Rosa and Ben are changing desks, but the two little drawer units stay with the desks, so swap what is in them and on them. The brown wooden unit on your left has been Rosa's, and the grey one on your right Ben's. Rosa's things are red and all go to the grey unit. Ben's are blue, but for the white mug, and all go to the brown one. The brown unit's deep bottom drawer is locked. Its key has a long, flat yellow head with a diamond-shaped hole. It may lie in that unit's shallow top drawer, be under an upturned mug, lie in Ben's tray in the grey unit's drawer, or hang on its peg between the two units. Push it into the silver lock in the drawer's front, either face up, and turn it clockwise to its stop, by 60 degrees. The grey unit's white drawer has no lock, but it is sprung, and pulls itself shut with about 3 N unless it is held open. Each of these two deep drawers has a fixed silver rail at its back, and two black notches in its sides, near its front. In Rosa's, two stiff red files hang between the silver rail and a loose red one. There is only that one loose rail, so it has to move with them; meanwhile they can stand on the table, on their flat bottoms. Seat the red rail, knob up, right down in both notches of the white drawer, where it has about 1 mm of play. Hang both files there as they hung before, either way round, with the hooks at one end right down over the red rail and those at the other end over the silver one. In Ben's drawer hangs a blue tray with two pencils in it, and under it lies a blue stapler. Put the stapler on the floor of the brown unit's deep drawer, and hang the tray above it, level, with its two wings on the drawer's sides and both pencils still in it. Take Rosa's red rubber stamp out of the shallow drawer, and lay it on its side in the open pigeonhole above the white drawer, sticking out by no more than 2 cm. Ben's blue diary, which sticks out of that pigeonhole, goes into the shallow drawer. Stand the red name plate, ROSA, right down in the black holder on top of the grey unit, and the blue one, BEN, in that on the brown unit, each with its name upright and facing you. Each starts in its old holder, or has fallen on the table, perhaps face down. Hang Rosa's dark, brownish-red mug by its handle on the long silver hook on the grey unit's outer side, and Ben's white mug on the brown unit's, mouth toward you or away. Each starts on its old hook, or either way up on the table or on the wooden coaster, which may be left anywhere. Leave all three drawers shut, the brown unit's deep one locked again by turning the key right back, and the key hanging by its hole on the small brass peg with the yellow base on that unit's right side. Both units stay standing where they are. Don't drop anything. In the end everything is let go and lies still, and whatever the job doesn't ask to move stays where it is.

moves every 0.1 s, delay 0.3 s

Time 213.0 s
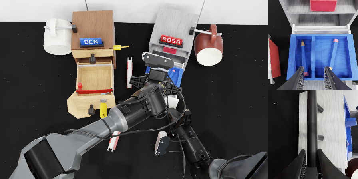C566 R526709326469542585513413547013 L518695347516578561597500474026

L502504509
L503504508
L503503508
L503504509
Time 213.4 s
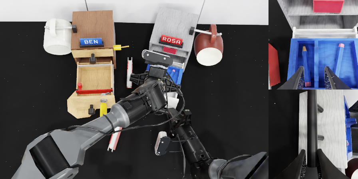C566 R526709326469542585513413547013 L518698351516578561597501475026

L502504507
L502503507
L502503507
L501501506
